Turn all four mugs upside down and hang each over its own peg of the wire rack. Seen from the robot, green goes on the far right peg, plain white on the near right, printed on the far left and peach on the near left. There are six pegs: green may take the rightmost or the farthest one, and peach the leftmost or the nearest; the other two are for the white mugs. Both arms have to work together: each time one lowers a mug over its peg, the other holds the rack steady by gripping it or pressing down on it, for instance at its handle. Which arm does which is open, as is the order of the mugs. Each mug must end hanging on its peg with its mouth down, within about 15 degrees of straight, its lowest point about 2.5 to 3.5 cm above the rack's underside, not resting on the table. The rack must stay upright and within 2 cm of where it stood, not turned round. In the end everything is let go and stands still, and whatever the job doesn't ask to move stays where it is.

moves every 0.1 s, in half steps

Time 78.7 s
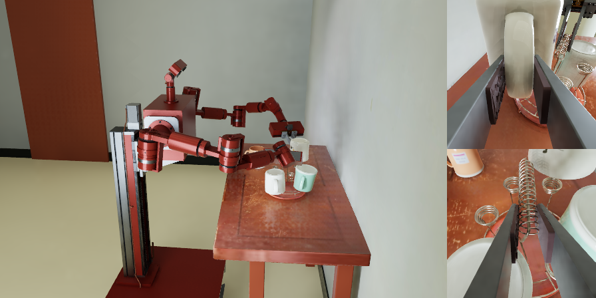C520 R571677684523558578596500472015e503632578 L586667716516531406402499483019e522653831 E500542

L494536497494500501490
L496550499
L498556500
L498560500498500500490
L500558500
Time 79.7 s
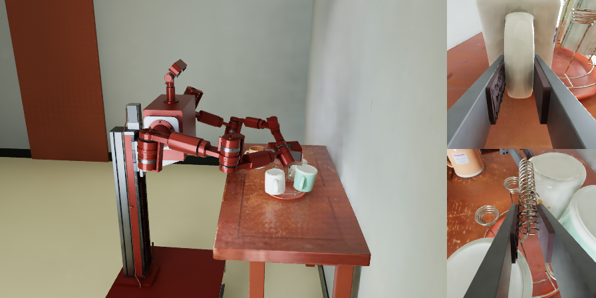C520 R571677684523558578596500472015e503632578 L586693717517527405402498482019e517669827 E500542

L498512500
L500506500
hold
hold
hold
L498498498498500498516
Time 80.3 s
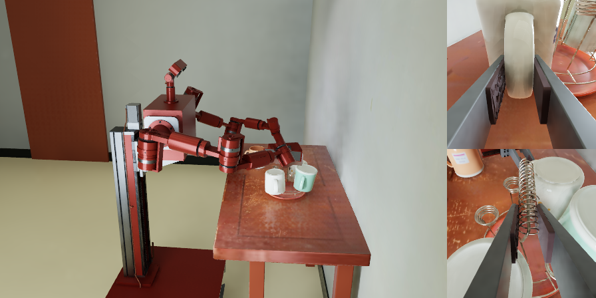C520 R571677684523558578596500472015e503632578 L586694717517527405402498482022e517669827 E500542

L498498498500500498516
L500502500500500500510
hold
hold
hold
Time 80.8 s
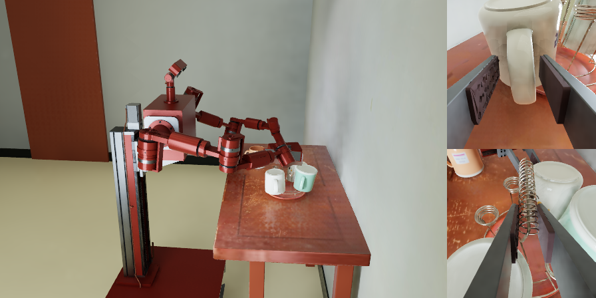C520 R571677684523558578596500472015e503632578 L586693716517526405402498482034e516669828 E500542

L498496514
L495492529
L478480569507502495500
L462470601513504488500
L438468598538520465505
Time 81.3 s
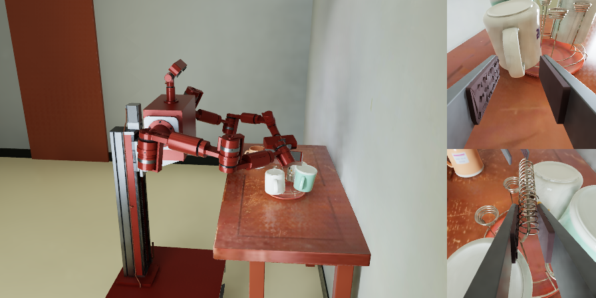C520 R570677684523558578596500472015e503632578 L579689732515534407401508488036e512664840 E500542

L416472587562534446505
L415476577567544441507
L418478571569550443505
L421478562566558447506
L421482562567564453505
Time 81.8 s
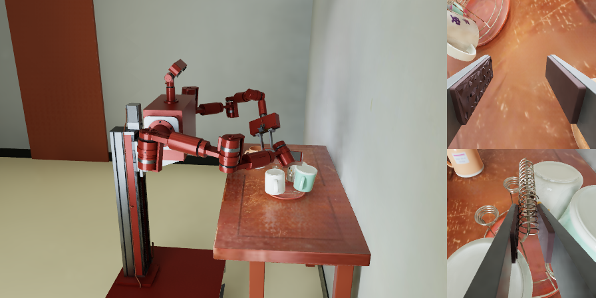C520 R570677684523558578596500472015e503632578 L555683751506579439425544550047e513641850 E500542

L423484560564570464507
L421488558565574472505
L419498558564576480500
L419506558563580488500
L439522542544556495500
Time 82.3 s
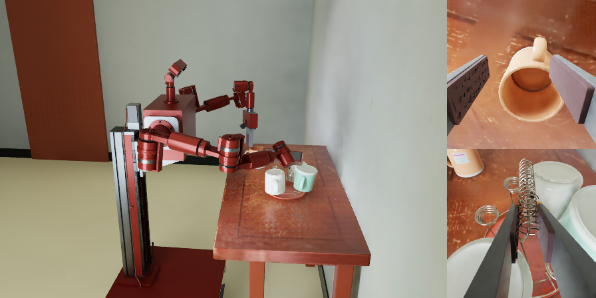C520 R570677684523558578596500472015e503632578 L533683766499600490487509599053e523624837 E500542

L459536527524532499500
L478524515512516501500e508520487
L495506505e505516493
hold
hold
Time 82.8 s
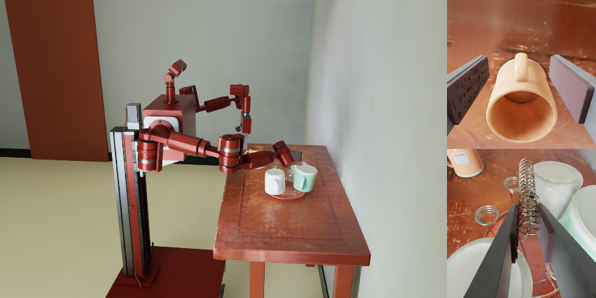C520 R570677684523558578596500472015e503632578 L529687769499600499499501600053e525626834 E500542

hold
L502524502
L504546501
L502556502500500502491
L502558500500500502491
L500542500500500502486
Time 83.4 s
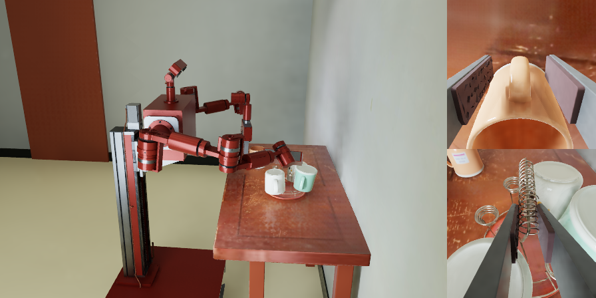C520 R570677684523558578596500472015e503632578 L530699769498600500498500600042e524633834 E500542

L498522500500500500488e500532498
L500508500500500500461e500524496
L498504500500500500464
L500500500500500500481
L500500500500500500485
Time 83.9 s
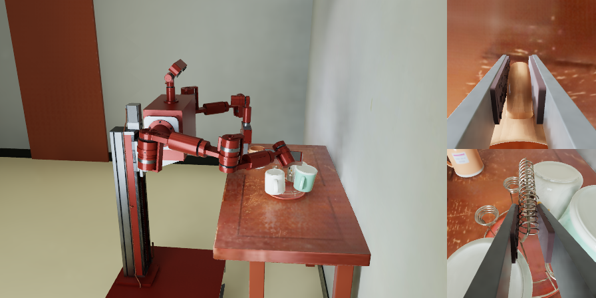C520 R570677684523558578596500472015e503632578 L530701769498600500498500600016e524637834 E500542

L500500498500500500485
L500500498500500500485
L500500500
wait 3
L500490500
L502480500
L502452484500488514490
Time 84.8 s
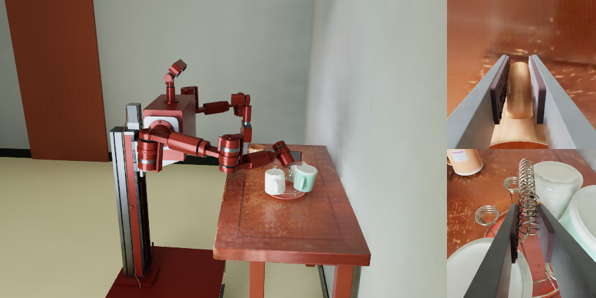C520 R570677684523558578596500472015e503632578 L530698769495600500496500600016e525635833 E500542

L498428466498474529490
L499430446491464543490
L504444433489456556490
L508456431485456556490
L508462435480458553490
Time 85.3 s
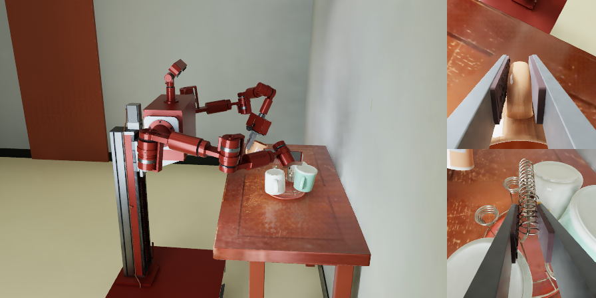C520 R570677684523558578596500472015e503632578 L531682753456588481460500592016e529631822 E500542

L510468436474460552490
L515474440472462548490
L515480442469464546490
L513484444467466544490
L513488444465468541490
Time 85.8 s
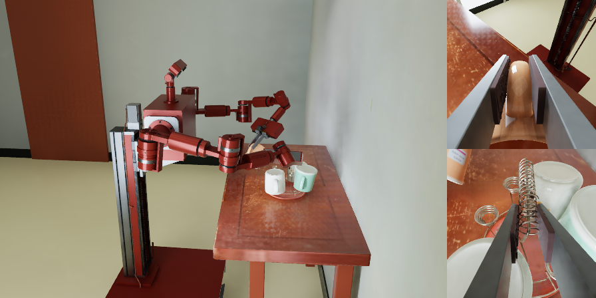C520 R570677684523558578596500472015e503632578 L535676738437552442432500573016e528643820 E500542

L512492446462470539490
L510498448458470537490
L510502450456472536490
L508510451456474534490
L504520447456476532490
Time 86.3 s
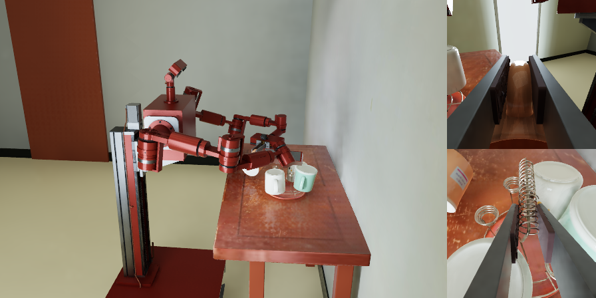C520 R570677684523558578596500472015e503632578 L538677724447504415415500553016e521665821 E500542

L499528460468484522490e458592467
L497534472481490512490e467568464
L496520484491496505490
L498506498
L500496500
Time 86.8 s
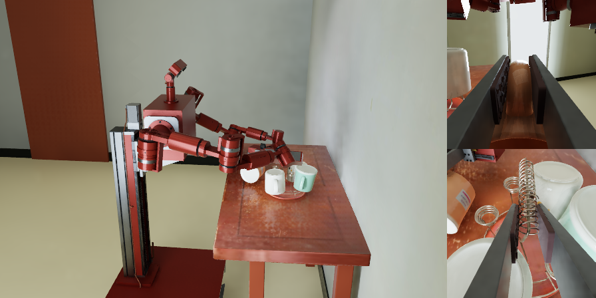C520 R571677684523558578596500472015e503632578 L538683719453490412412499547016e516677815 E500542

hold
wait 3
L502506500
L502516500
L500514500
L498512500
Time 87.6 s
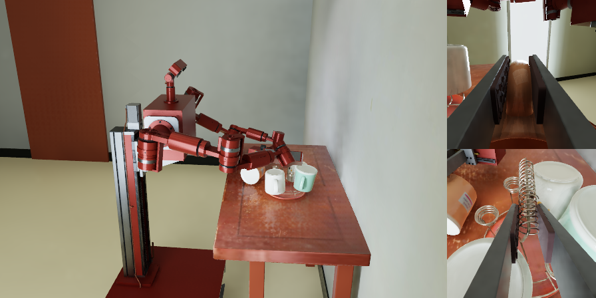C520 R570677684523558578596500472015e503632578 L538685719453489412412499547016e516678814 E500542

L498506500500500500516e494510497
L498502500500500500516e494510499
L500500500500500500509
hold
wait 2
L498502500511500493500
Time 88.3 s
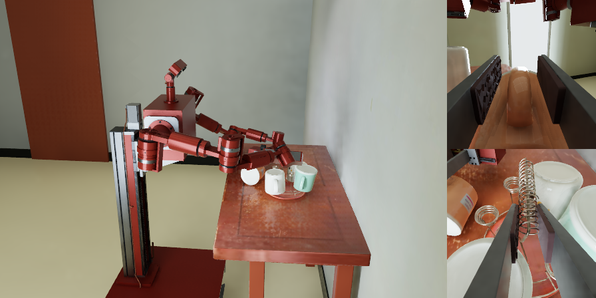C520 R570677684523558578596500472015e503632578 L538685719453490412412500547031e516677814 E500542

L500504500525500487500
L504506501540498479500
L502506502551498472500
L504504503554500467500
L502506504555500469500
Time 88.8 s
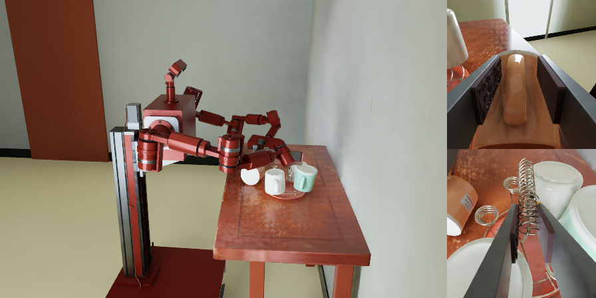C520 R570677684523558578596500472015e503632578 L537686719456537418412499547031e521663824 E500542

L506504503555500469500
L506504503554500467500
L504502501554500467500
L504500503554502467500
L504500503554502467500
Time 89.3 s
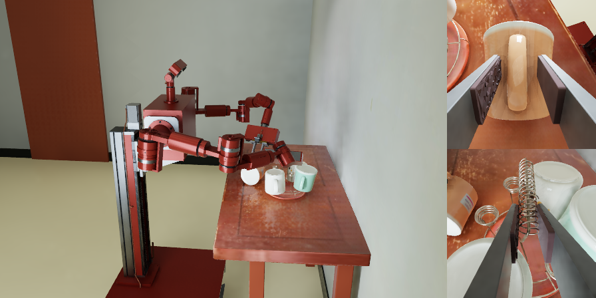C520 R570677684523558578596500472015e503632578 L538688720473582450411499546031e530638816 E500542

L506502503555502469500
L504500503557502469500
L502498502557502469500
L502500502555502469500
L502500504555502469500
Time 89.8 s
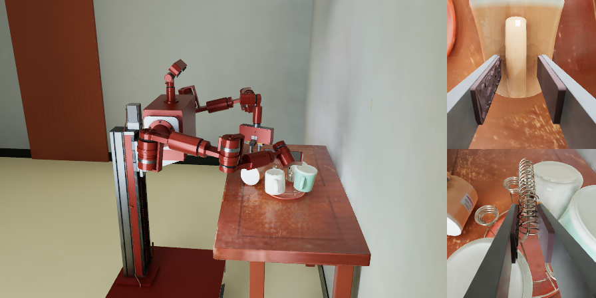C520 R571677684523558578596500472015e503632578 L538689721499600500412499547031e531617789 E500542

L502498502543502477500
L502498500532502482500
L500500500515500490469
L500500500504500498469
L500500500500500500485
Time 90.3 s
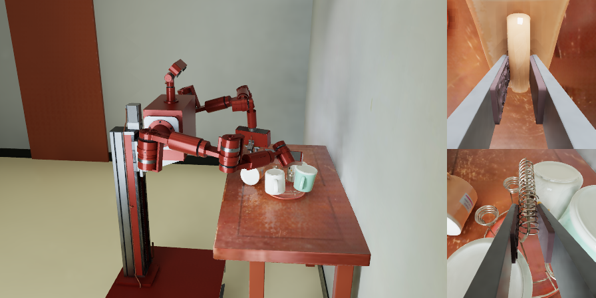C520 R571677684523558578596500472015e503632578 L539689721510598518412500547016e526611773 E500542

L500500500500500500485
L500500500500500500485
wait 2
L500490500
L500480500
L504440500496498502490
L506404499493496505490
L514406502471490512490
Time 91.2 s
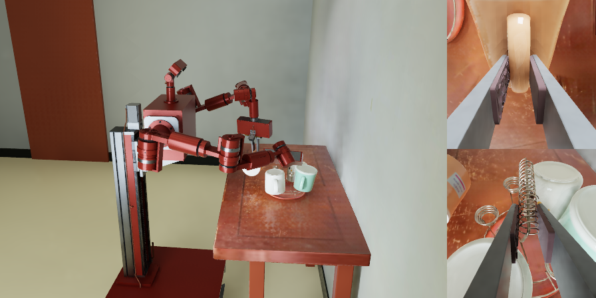C520 R570677684523558578596500472015e503632578 L540675721506599513410499545016e525607777 E500542

L523420503452484520490
L529442502445480525490
L526460497442480523490
L526474495442480521490
L523480491440480520490
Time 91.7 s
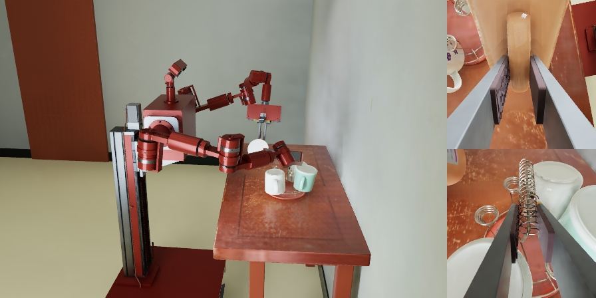C520 R570677684523558578596500472015e503632578 L546662720489592462404500529016e530615806 E500542

L522488485442480517490
L524490481439480516490e486590600
L523496477439480512490e477598592
L525500473439480510490
L524506467441480509490
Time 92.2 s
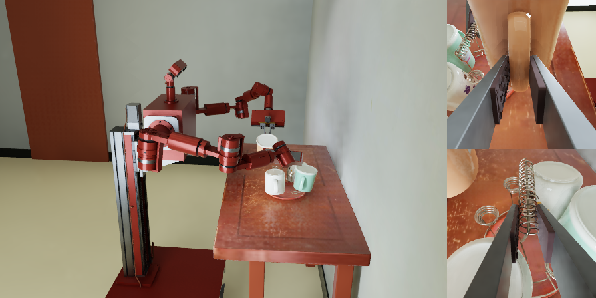C520 R570677684523558578596500472015e503632578 L553661714491555417401500511016e526640830 E500542

L524510463440480507490
L516518470460486505490
L512524480478492505490
L505508489488498501490
L500504498
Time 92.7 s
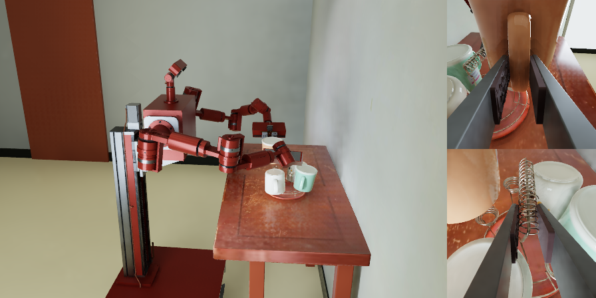C520 R570677684523558578596500472015e503632578 L556665708497531405400499502016e519659833 E500542

hold
hold
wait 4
L504500498
L508502497
L514518496
